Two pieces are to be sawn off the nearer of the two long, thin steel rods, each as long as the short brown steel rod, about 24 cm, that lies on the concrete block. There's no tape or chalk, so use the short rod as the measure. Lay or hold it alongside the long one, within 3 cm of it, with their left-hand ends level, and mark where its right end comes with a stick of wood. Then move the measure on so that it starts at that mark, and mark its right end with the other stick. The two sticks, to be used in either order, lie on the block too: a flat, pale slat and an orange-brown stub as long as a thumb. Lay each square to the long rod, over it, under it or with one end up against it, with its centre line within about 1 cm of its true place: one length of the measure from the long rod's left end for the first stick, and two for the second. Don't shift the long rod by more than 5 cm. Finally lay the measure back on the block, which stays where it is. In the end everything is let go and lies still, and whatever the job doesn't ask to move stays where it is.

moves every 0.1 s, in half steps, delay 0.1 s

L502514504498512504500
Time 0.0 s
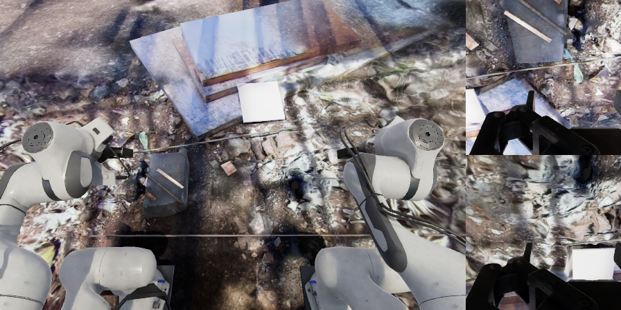C555 R596682378501589546400502498088e582635229 L397680379503588547400502501088e406636229

L503528510498526506500
L507552518495548512493
L512572529493566516493
L516586535493578518490
L519592539493584520495
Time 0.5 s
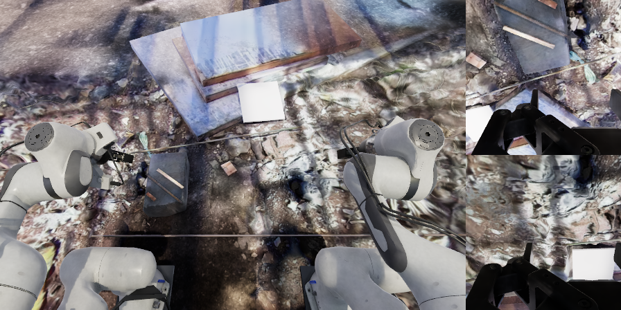C555 R596682378501589546400502498088e582635229 L397688381508590542404495529079e400632234

L519592541493586520491
L517592541493588522500
L513590541493588522492
L511588543492588524500
L507584545492586524492
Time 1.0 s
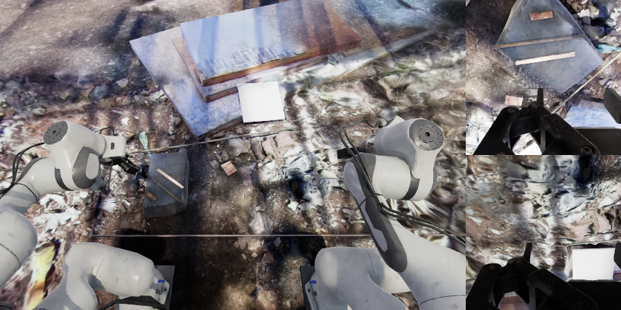C555 R596682378501589546400502498088e582635229 L401706386518594530435488575066e388623249

L507584547492586524495
L505588548492586524491
L505592550492588526495
L503596548492588526492
L501598548492588528500
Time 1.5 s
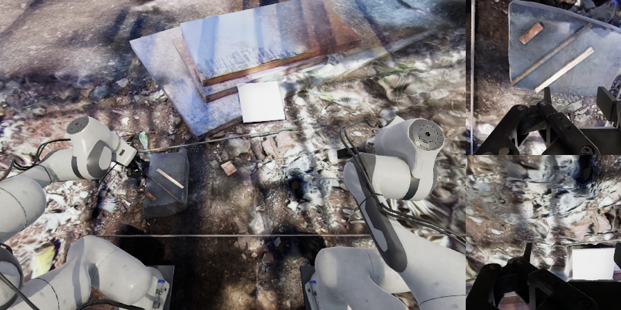C555 R596682378501589546400502498088e582635229 L404721391519597517480487597055e383616268

L497598544492588528491
L493594540492588528495
L492588534494586528492
L490582529494584526495
L490566523495570522494
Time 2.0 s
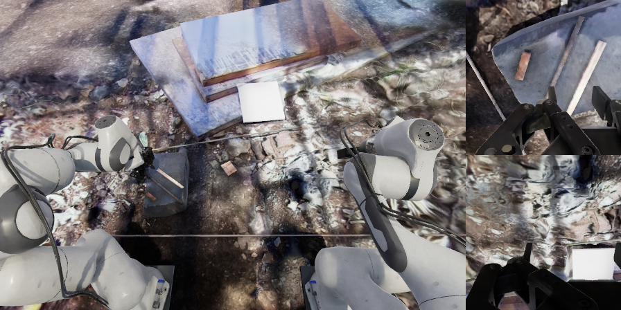C555 R596682378501589546400502498088e582635229 L405740396509600503541494591042e390611293

L493552520495556518500
L493530518497534510500
L495514516500518506500
L495502512500508502500
L499496510
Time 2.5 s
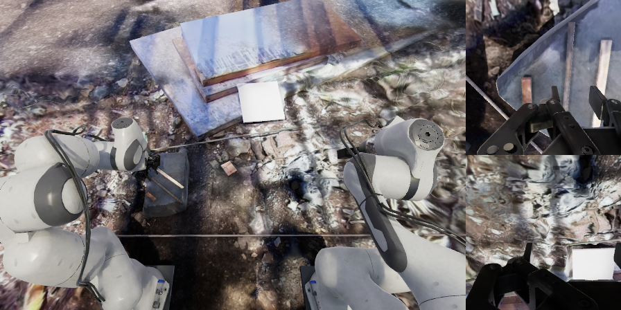C555 R596682378501589546400502498088e582635229 L404747397501600499561501579039e398610304

L501496508
L504496506
L504496504
L504498502
hold
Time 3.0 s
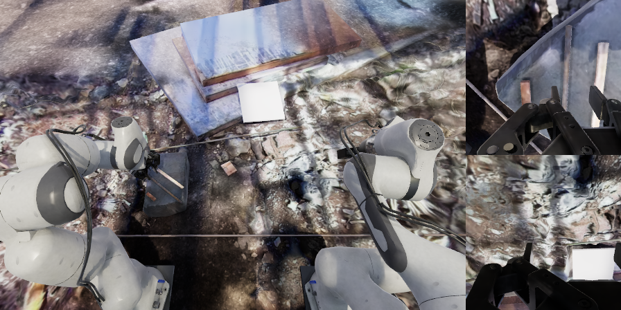C555 R596682378501589546400502498088e582635229 L403747398501600499562500579039e399610304

hold
hold
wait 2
L500526498502500500494
L502552498502500500494
L500574496504500500489
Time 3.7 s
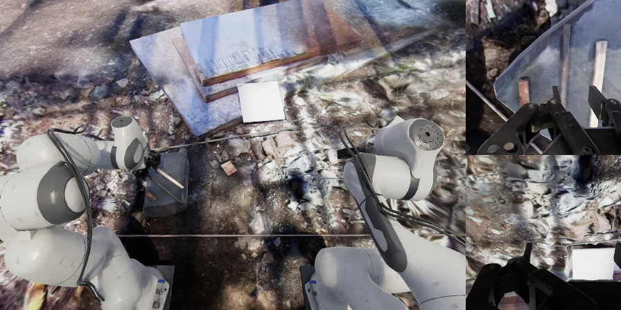C555 R596682378501589546400502498088e582635229 L405748399503600500562498579033e402610307

L498592494504502504493
L492582493501502508495
L486570495501502510500
L486550499501502510500
L488534501501502508500
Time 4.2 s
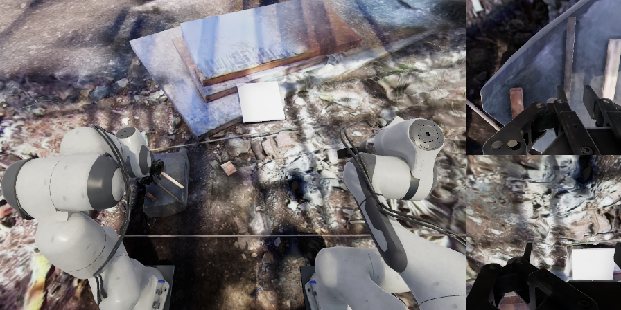C555 R596682378501589546400502498088e582635229 L406760398504600501562497579026e414612315

L488524501
L490518503
L492512503
L492510501
L494508502
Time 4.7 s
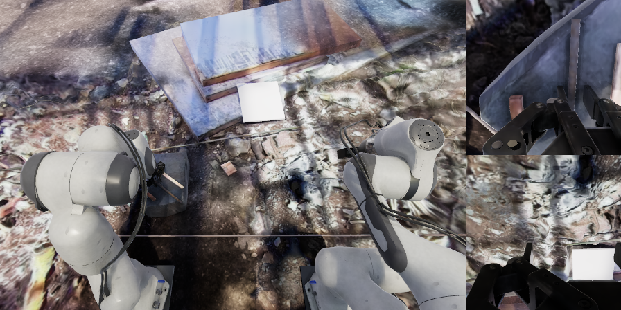C555 R596682378501589546400502498088e582635229 L405763398502600500563499578026e420614319

L494506502
L494506502
L494506502
L494506502
L494506502
L494506502
L494506502
L494506502
L494506502
L494506502
L494504502502498502473
L494502502502498502473
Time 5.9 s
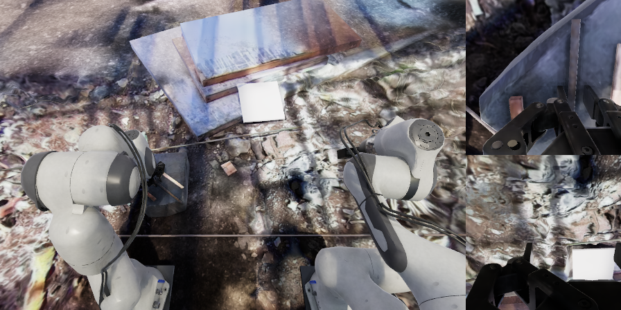C555 R596682378501589546400502498088e582635229 L405763398502600501563499578025e420614319

R472508500498496500500 L494502502502498502476
R446516500498492500500 L496502500500498502486
R394532501496486498495 L498502498500500502492
R352542502494482498495 L498502500500500502492
R323550502492480497493 L496476498500494502492
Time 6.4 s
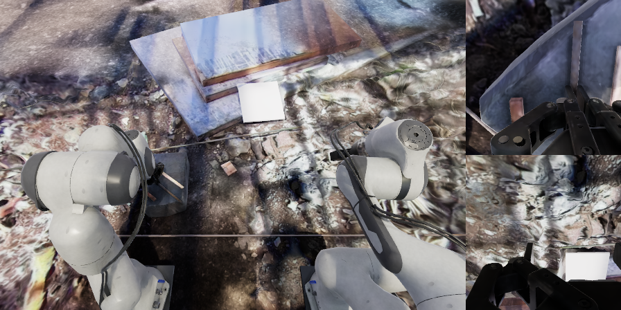C555 R585685378500590544400504492082e584634230 L405763398502600501562498578009e418613318

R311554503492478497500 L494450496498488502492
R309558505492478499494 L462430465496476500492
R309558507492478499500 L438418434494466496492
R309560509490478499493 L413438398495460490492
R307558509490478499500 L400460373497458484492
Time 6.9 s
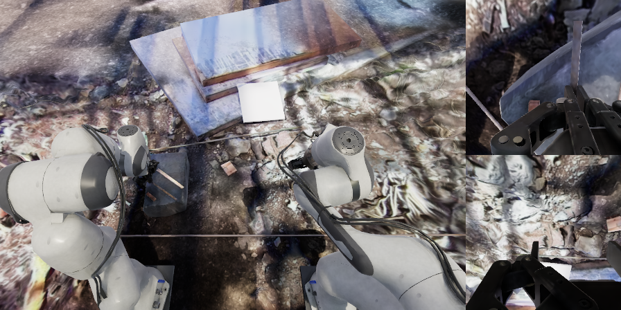C555 R554695377496592540403506478075e589628237 L395756396492600498554506584009e408611311

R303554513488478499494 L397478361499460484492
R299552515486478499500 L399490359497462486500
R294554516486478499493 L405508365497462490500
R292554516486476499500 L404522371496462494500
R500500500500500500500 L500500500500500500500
